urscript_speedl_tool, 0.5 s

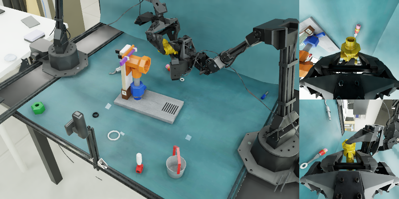R 85 647 987, -64 11 76, -8 -99 8, 40. L 75 643 993, 29 91 -28, 70 -1 71, 60. Camera 796, 0 69 73, 100 0 0

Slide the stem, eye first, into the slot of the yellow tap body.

speedl(in_tool([0.000, 0.001, 0.000, 0.00, 0.00, 0.00]), a=5) # right
rq_move(255) # right
speedl(in_tool([0.002, 0.001, -0.001, 0.00, 0.00, 0.00]), a=5) # left
rq_move(0) # left
